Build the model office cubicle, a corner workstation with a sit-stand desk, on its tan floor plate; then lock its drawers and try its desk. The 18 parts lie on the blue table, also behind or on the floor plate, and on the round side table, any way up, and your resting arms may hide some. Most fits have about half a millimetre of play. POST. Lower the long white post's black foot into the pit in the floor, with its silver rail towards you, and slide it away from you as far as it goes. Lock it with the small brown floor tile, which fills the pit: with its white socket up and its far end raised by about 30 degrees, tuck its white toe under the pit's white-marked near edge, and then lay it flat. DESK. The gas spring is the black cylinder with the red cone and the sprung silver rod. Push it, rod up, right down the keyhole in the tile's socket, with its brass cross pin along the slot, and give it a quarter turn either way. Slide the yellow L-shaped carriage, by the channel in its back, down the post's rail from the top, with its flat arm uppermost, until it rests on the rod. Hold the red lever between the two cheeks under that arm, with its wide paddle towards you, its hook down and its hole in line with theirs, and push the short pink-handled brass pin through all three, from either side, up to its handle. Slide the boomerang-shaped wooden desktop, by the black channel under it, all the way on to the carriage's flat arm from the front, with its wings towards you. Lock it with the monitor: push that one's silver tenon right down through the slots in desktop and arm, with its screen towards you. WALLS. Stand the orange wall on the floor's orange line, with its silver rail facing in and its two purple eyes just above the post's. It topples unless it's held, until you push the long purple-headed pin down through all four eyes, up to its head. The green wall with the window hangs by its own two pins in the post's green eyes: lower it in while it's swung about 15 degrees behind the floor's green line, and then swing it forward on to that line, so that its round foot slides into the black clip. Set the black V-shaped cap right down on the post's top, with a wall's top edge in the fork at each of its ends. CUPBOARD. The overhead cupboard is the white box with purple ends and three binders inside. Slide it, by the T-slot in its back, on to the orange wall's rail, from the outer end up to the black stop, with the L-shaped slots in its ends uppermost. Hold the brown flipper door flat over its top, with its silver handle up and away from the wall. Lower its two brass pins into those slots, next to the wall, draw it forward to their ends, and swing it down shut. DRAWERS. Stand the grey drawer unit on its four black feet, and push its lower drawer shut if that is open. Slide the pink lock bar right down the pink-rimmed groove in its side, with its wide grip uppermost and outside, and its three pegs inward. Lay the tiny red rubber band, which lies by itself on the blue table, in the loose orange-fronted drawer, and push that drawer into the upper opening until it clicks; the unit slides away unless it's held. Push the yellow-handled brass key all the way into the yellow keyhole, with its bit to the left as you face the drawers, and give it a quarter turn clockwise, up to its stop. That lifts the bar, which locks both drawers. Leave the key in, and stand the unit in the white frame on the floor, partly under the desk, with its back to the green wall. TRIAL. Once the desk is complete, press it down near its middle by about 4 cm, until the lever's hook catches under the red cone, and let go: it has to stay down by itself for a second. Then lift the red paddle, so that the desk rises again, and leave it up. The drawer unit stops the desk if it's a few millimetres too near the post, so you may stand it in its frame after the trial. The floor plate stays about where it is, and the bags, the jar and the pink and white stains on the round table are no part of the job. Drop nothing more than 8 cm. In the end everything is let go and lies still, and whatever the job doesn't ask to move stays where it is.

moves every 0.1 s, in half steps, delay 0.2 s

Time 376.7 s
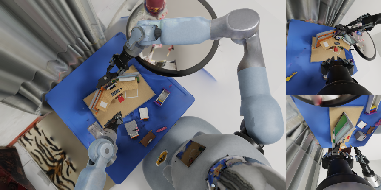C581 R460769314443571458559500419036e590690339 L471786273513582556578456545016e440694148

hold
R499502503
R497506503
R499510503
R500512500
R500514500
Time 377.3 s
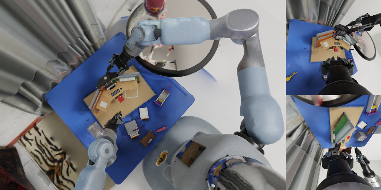C581 R460770315443571458559500419036e590691339 L471786273513582556578456545016e440694148

R500514500
R500514500
R500512500
R500508500
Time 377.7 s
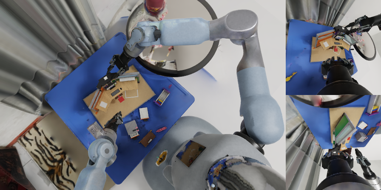C581 R460772315443571458559500419036e589692339 L471786273513582556578456545016e440694148

R500506500
R502506499
R503506501
R503506501
R503506501
R503506501
R503506501
R503506501
R503506501
R503506501
R503506501
R503506501
R503506501501500497514
R503506501501500497509
R503506501499500498507
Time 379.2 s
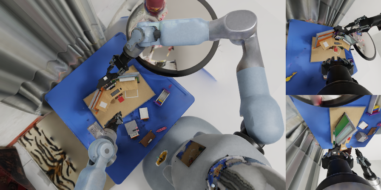C581 R460773315443570458559500419036e589692339 L471786273513582556578456545016e440694148

hold
R497496499
R497494499
R499494498
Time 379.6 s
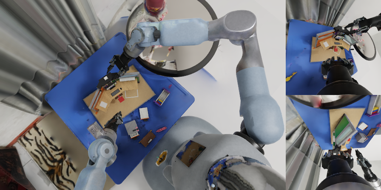C581 R461774315444571458559500419044e589692339 L471786273513582556578456545016e440694149

R506484504 L486484522500504500500
R513474509 L472470544502508499500
R516470515 L458462557503506501500
R522466510503498501500 L455464551500506500500
R529462506504498500500 L455462551502508499500
